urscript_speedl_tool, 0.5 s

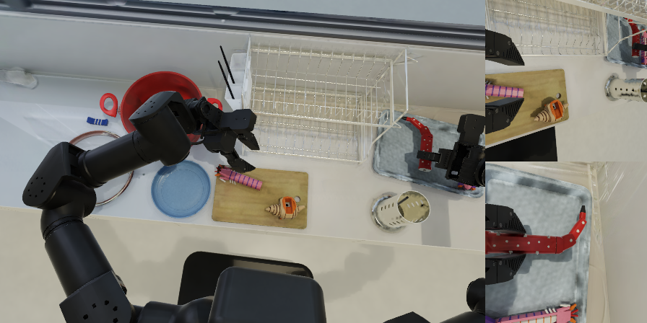R 589 947 308, 8 92 39, 98 0 -19, 32. L 26 824 263, 53 84 -12, -22 0 -98, 51. Camera 1019, 0 96 29, 100 0 0

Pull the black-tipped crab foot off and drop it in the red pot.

speedl(in_tool([-0.005, 0.002, -0.012, 0.01, -0.04, -0.15]), a=5) # right
rq_move(255) # right
speedl(in_tool([-0.003, 0.006, 0.020, 0.02, 0.00, -0.04]), a=5) # left
rq_move(137) # left
